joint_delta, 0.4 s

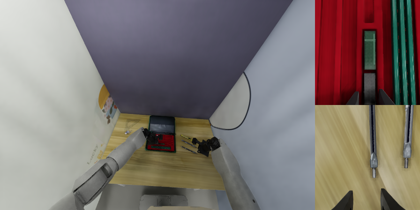R joints 8 -14 -1 95 57 -27 77, 444 -270 107, 13 23 -97, 88 -48 1, 26. L joints 26 23 -51 -58 -14 3 56, 535 67 30, -4 -53 -85, -100 8 0, 18. Torso joints -108. Base. Camera 157 61 944, 69 1 -73, 1 -100 0

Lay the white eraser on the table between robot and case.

R500500500500500500500502 L499507504469502524507512 B500500500
